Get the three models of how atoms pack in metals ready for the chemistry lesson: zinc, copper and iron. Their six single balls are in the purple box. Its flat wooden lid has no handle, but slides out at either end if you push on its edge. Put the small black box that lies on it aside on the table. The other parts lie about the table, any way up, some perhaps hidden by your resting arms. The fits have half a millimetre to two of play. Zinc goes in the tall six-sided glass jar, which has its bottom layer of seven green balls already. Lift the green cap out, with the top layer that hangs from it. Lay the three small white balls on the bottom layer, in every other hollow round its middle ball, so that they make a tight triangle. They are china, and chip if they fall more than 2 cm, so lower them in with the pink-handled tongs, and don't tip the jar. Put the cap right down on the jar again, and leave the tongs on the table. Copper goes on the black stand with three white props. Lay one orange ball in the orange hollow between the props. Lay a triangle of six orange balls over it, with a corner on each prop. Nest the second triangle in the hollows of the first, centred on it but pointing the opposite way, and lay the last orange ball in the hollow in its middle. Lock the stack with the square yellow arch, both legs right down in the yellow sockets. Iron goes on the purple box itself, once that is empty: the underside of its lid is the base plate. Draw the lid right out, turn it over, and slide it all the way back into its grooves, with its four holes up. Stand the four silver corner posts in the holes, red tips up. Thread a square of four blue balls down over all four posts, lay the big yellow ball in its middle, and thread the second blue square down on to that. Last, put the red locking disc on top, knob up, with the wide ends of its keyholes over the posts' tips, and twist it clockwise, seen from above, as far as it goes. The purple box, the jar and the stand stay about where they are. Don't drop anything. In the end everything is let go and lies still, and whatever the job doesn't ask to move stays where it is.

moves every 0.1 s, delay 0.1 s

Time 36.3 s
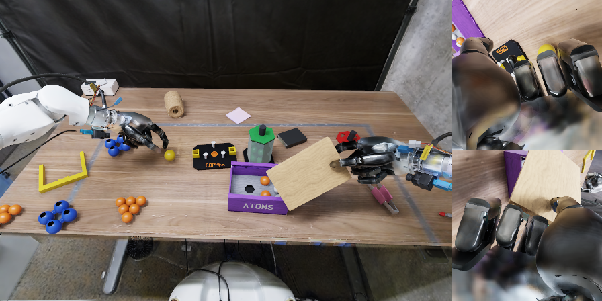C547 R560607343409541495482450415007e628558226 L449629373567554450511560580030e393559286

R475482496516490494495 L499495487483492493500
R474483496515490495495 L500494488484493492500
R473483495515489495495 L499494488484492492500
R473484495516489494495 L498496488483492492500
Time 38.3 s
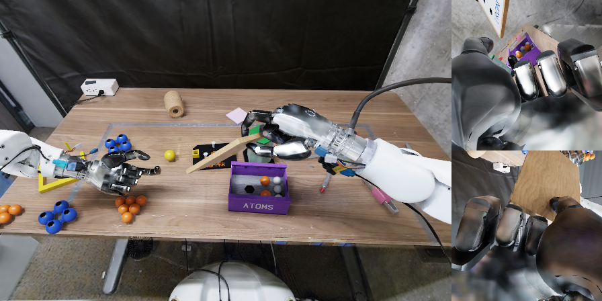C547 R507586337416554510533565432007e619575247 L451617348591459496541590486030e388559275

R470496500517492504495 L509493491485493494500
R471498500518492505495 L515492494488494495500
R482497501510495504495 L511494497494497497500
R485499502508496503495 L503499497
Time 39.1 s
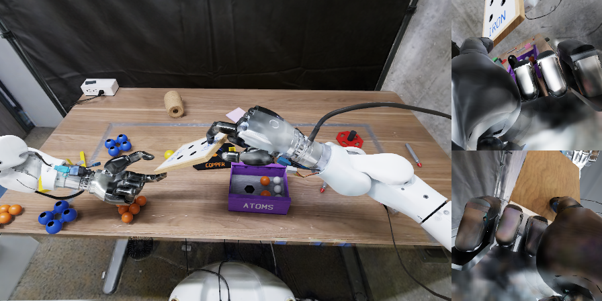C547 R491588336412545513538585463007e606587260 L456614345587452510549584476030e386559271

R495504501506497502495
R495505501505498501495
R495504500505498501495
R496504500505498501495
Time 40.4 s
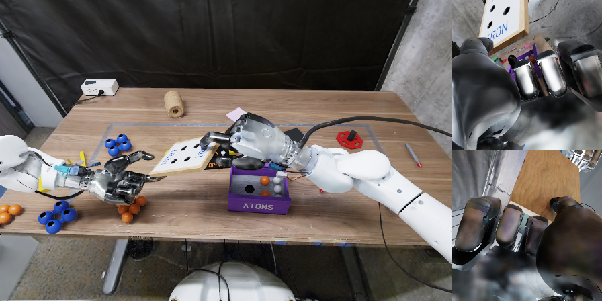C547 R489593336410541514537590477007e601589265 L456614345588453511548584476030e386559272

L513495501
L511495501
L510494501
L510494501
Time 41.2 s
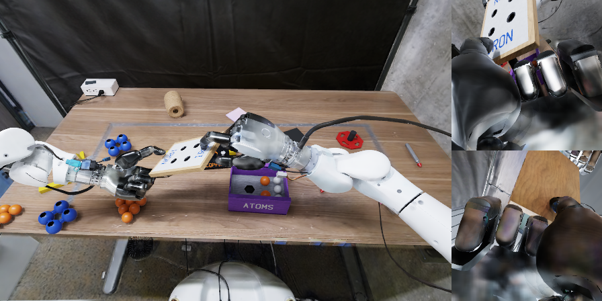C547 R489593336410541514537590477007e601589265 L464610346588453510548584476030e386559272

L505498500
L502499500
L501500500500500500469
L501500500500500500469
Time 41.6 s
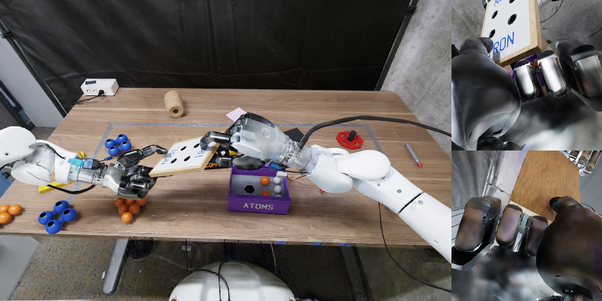C547 R489593336410541514537590477007e601589265 L465610346588453510548584475009e386559272

L501500500500500500494
L501499500500500500495
L500499500500500500495
hold
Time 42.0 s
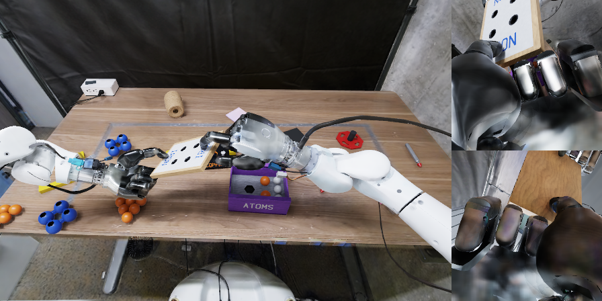C547 R489592336410541514537590477007e601589265 L465610346588453510548584475008e386559272

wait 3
R500500500500500500526
R500500500500500500526
R500500500500500500517
hold
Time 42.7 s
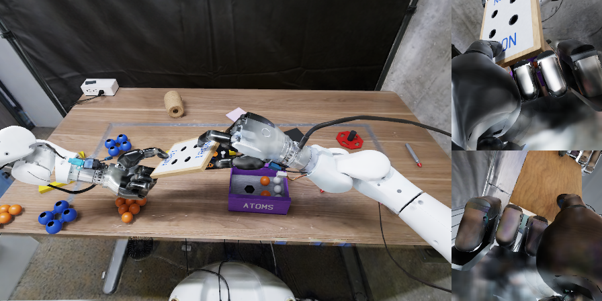C547 R489592336410540514537590477027e601589265 L465610346588453510548584475008e386558271

hold
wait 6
R509496498 L496513505502497507495
R519492497 L491526510504493514495
R530491497497503498500 L488532510504492517495
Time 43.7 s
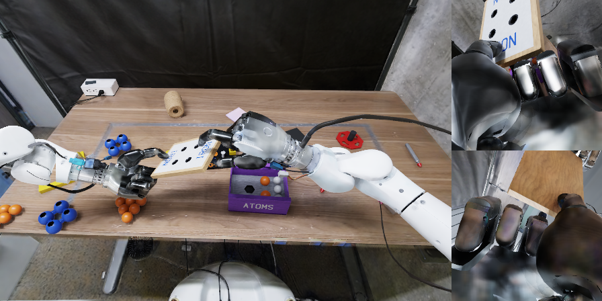C547 R493590335410540514536590476027e605587263 L463615350592463514539590482008e385557270

R535489496494506496500 L488534507503492517495
R525496496496505496500 L493522504502495511495
R526505497493507495513 L494522505502495511495
R532509500488511494513 L493528509503493515495e498503488
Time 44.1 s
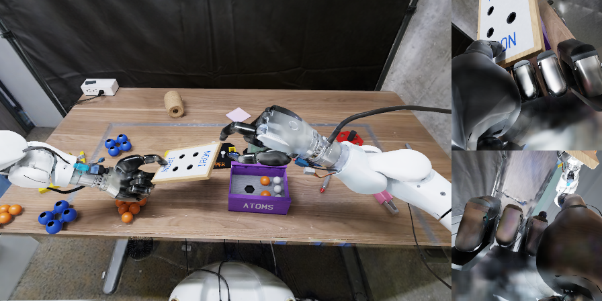C547 R502587335412544517537587466033e612582256 L460624352595478520525596487008e384556266

R523510499492508494507 L495520504502495510495e499505489
R521516498492508494500 L499520502502495509495
R526518502488511494500 L499530506503493514495
R521516501491508495500 L500521503502495510495
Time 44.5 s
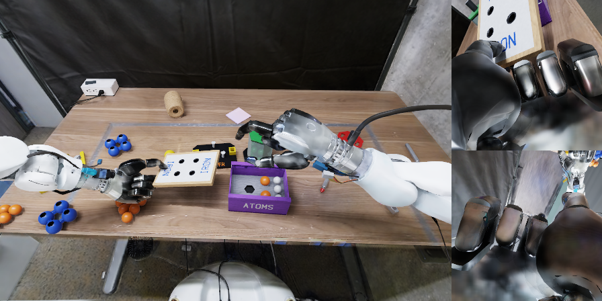C547 R513591337418553522537578449039e619576246 L457634356596495529507600493008e383557263

R519518499491507494500 L511518499501497507495
R524521503488510493500 L518524501502496508495
R518517502492508495500 L517516500501497504495e507520494
R517519500492508495500 L511507496e505515494
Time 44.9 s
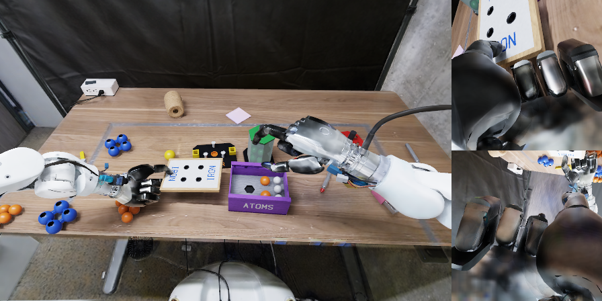C547 R521597338425562524535568436039e623570239 L461641356594503533498600495008e384559261

R522523503489511494500 L503502499
R517518502492507495500 L500502499
R515519501491507495500 L500502499
R520523505488511494500
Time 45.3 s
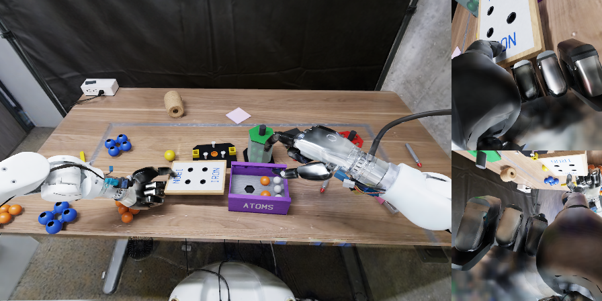C547 R527604339432569524531557424039e625566233 L462641356594503534499600495008e385562260

R515517502492508496500
R514518501492507496500
R519524505488511494500 Le503508497
R515517504492508495500 Le503508496
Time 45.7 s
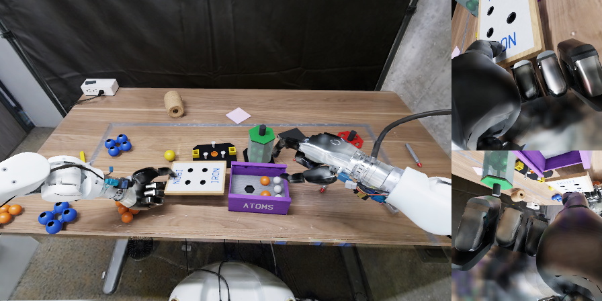C547 R535613342441578522523543412039e625565230 L462641356594503533498600495008e385563260

R513516503492507496500
R518523506489511495500
R513517504492508496500
R511517503492508496500
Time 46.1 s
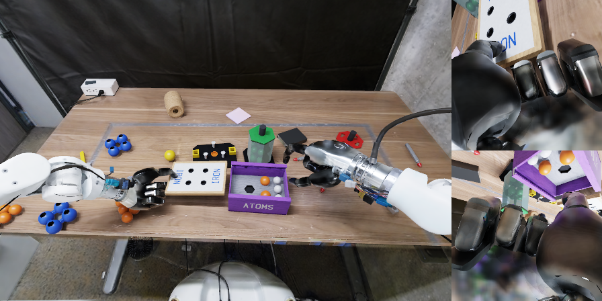C547 R541620344448583520514531406039e625565228 L462642356594503534499600495008e385564259

R516524505489511494500
R511518504492507496500
R508516504492507497500 Le503507497
R515524507489511495500 Le503507497
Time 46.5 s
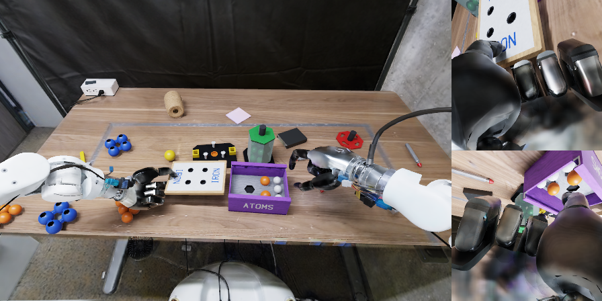C547 R546628345456589514504518402039e624566229 L462642356594503533498600495008e386564259

R510517505492507496500
R506516505493507497500
R508521506491509496500
R507520505492508496500
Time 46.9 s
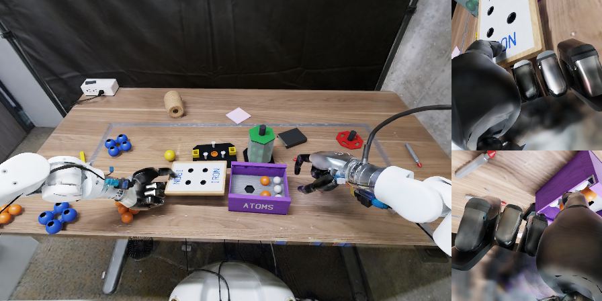C547 R552637347463593507491504400039e623569233 L462642356594503534499600495008e386566259

R497514504496503498500
R492513503498501499500
R493514501498501499500
R495512501
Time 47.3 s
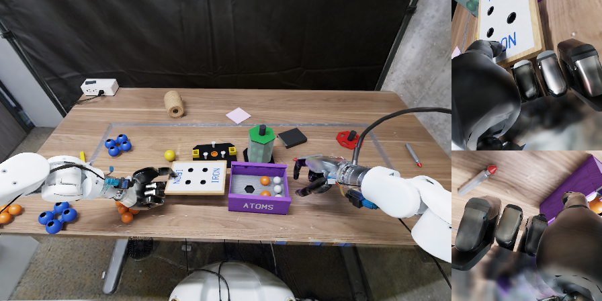C547 R550642348466594504488500401039e621573236 L462642356594503534499600495008e386566258

R496509500
R496507500 Le502505498
R496506501 Le502506498
R495506501
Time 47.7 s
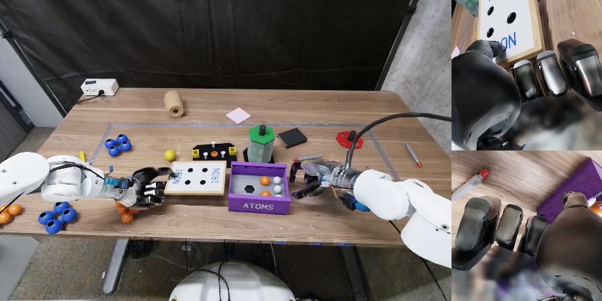C547 R548645348466594504488500401039e620575238 L462642356594503534499600495008e386566258

R495506501
R496505500
R499503500
hold
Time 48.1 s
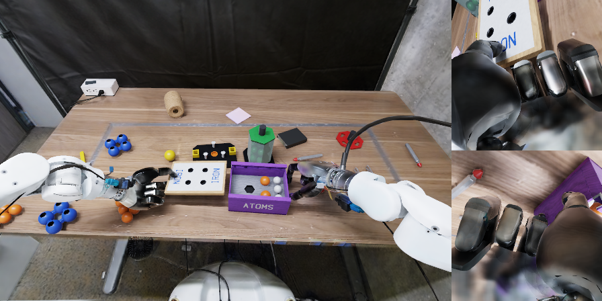C547 R547646349466594504488500401039e619577238 L462642356594503534499600495008e387567258

hold
hold
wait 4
L501500501500501503495
L503500501501501506495
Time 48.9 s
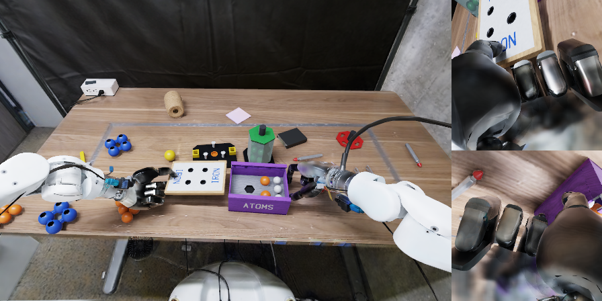C547 R547647348466594504488500401039e619577238 L461643356594505534497600494008e387567258

L506497502501501506495
L507496501501501506495
L505496501501501503495
L505496500
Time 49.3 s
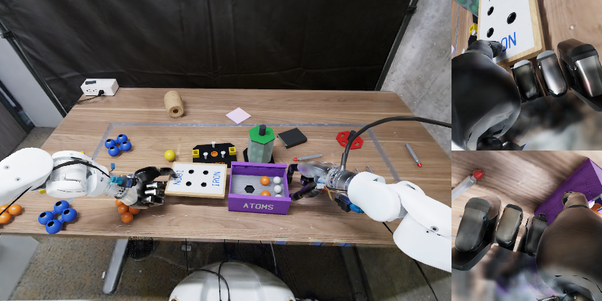C547 R547647348466594504488500401039e619577238 L463642356594513533488599496008e387567259

L505498500
L508498500
L507497500
L508497500
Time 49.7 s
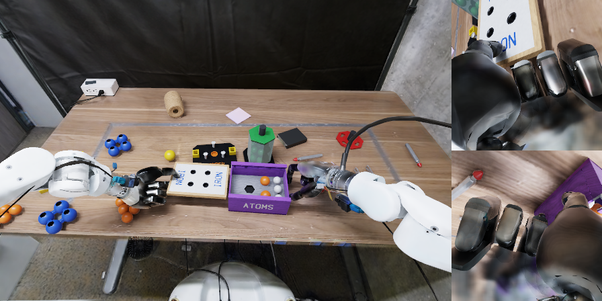C547 R547647348466594504488500401039e619577238 L464642356594512532489599495008e387568259

L509498501
L508498501
L509497500
L511496500
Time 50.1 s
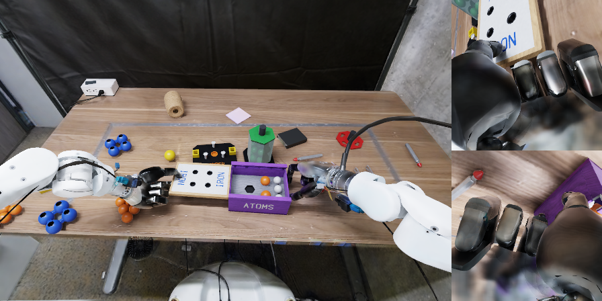C547 R547647349466594504488500401039e619577238 L465643356593513533487599496008e388568259

L511496499
L513496499
R498500499 L515496498
R497500499 L500500500500500500495
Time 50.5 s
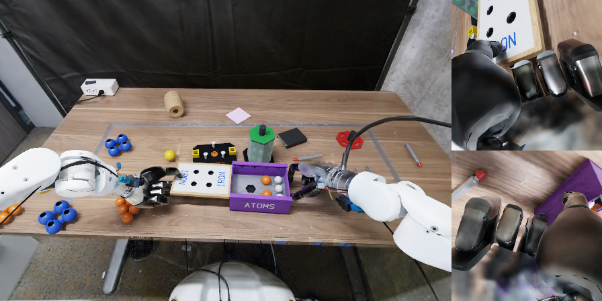C547 R548647349467594505487500401039e619577238 L466643357593514534486599496008e388569259

R496499498 L500500500
R496499498
R496499498 L502499500
R496499498
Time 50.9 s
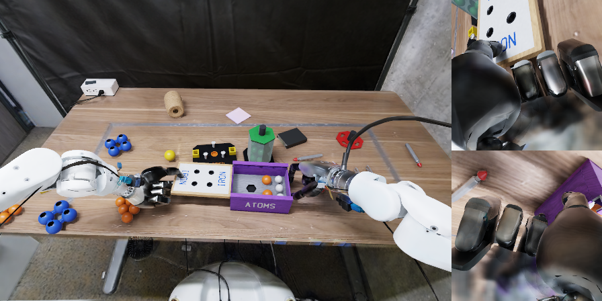C547 R548647349466594504487500401039e619577238 L466643357593514533486599496008e388569259

R497499498 L499498499
R497499498 L496497499
R497499499 L495497499500501499495
R498500499 L494497499500501498495
L492498500
L491498500
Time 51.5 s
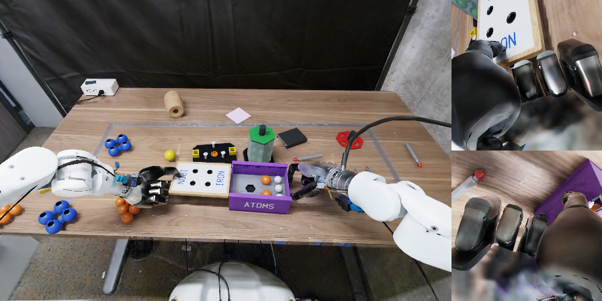C547 R547647349466594504487500401039e619577238 L464642357594512533489599496008e387568259

L495499500
L498499500
hold
hold
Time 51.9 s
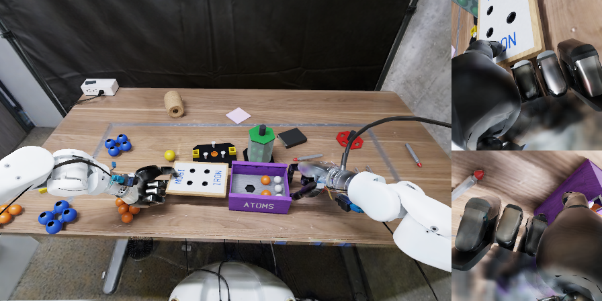C547 R547647349466594504488500401039e619577238 L463642356594512533488599496008e387567259

L502499500
L504498501501500500495
L503498501
L503498500
L505499500
L508499500
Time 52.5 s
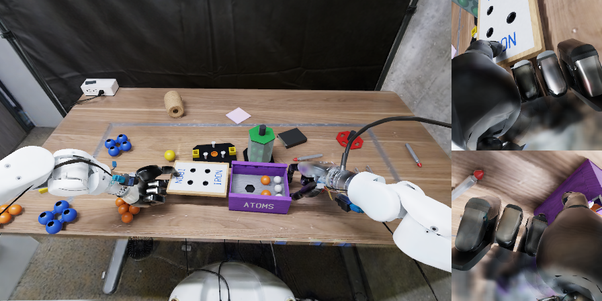C547 R547647349466594504488500401039e619577238 L464642357594513533488599496008e387567259

L507499500
L508498500
L508498500
L508497500
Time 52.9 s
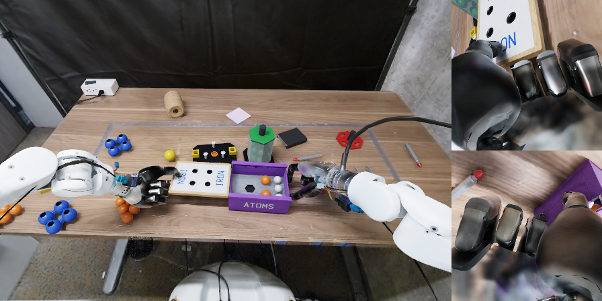C547 R547647349466594504488500401039e619577238 L466642356594513533488599496008e387568259

L508498500
L511498500
L510498499
L509498499
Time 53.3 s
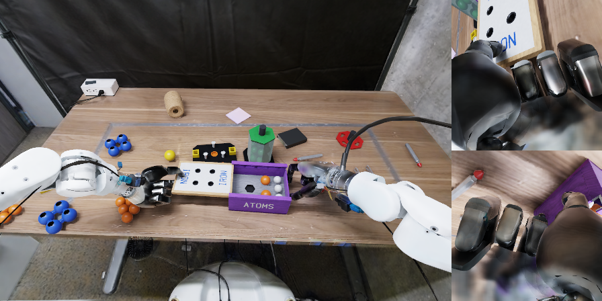C547 R547647349466594504488500401039e619577238 L468642356594513533488599496008e388569259

L509498499
L509498499
L509498499
L510498499
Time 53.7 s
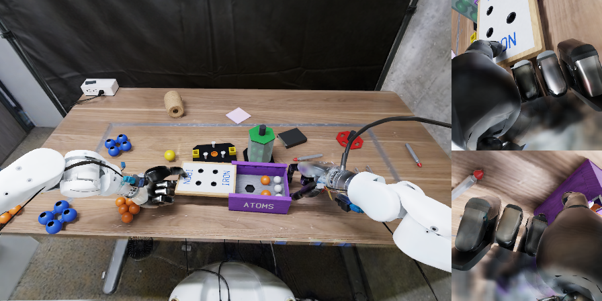C547 R547647349466594504488500401039e619577238 L470642356594513533488599496008e389570259

L509498500
L509498500
L510498499
L508498499
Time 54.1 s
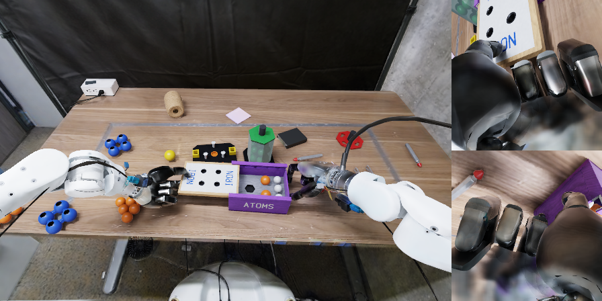C547 R547647349466594504488500401039e619577238 L472642356594513533488599496008e389571260

L508498499
L510498500
L509498500
L509498499
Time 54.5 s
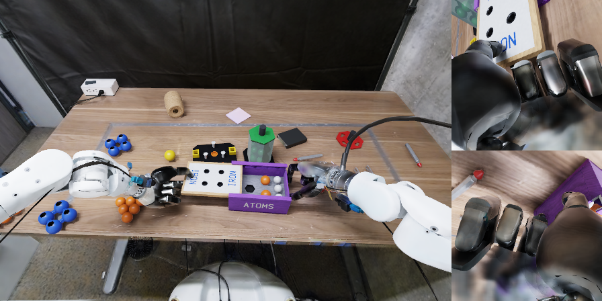C547 R547647349466594504488500401039e619577238 L474642356594513533488599496008e390572260

L509498499
L509498499
L509498500
L510498499
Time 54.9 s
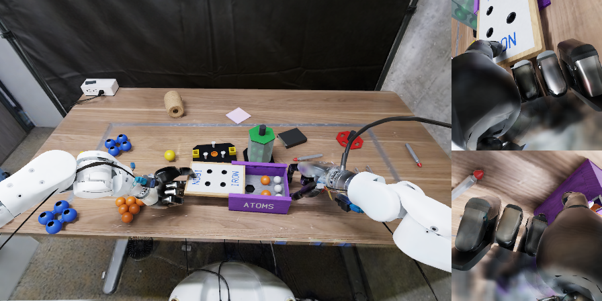C547 R547647349466594504488500401039e619577238 L477642356594513533488599496008e391573260

L509498499
L509498499
L510498499
L509498500
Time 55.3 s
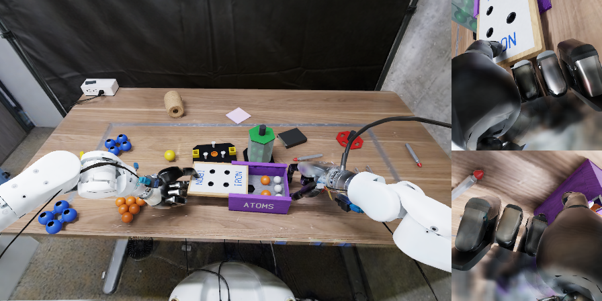C547 R547647349466594504488500401039e619577238 L479642355594513533488599496008e391574260

L506498500
L503498500
L502498500
L502498500
L502499500
L502499500
L502499500
hold
L501499500500500500533
L501499500500500500533
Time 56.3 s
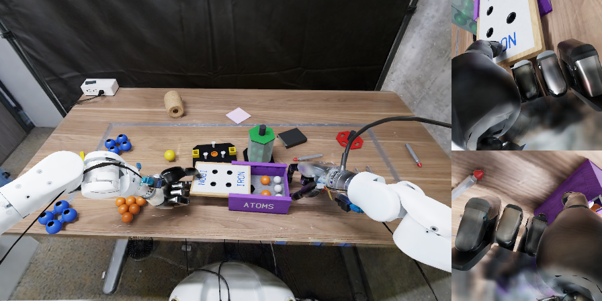C547 R547647349466594504488500401039e619577238 L480641355594512533488599496012e392575261

L500500500500500500522
L498502500
L498502500
hold
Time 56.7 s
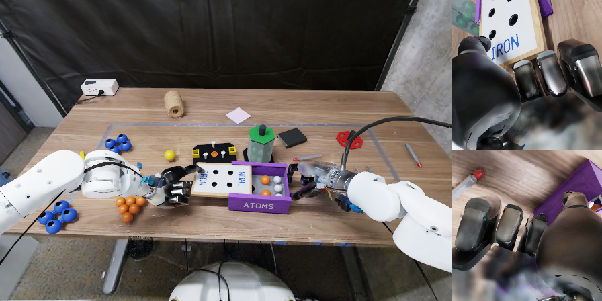C547 R547647349466594504488500401039e619576238 L480641355594512533488599497034e391574260

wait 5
R507491500 L489500501
R513482499 L479500501
R517473501503498497500 L466501503502502502500
R519470502505496495500 L461501503504505504500
R520478502507491492508 L470494507508509506500
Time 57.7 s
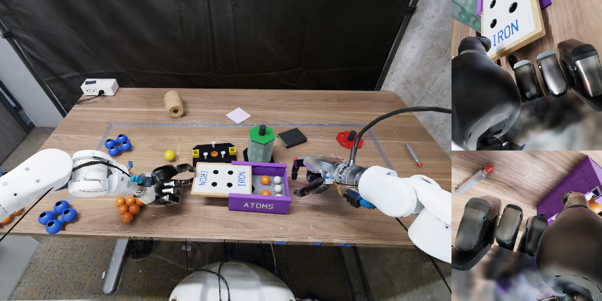C547 R551638348467594505491502400039e623570237 L471640356595512529488599500034e389570260

R524488502509488489508 L482487510511513507500
R527496501510487488500 L498480513512514507500
R528499500510487489500 L506478514512514507500
R528501499509487489500e505485490 L515476513512515507500
